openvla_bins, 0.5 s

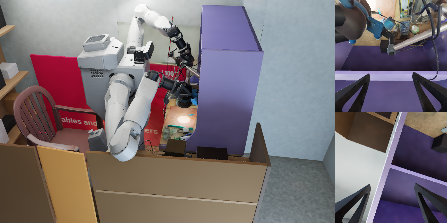R 108 -104 1599, 91 37 16, -5 -28 96, 89. L 147 -353 1950, 54 73 41, 10 -55 83, 89. Camera 1219, 0 -83 -56

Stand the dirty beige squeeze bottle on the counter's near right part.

125 154 128 133 119 150 253 128 128 128 128 128 128 252
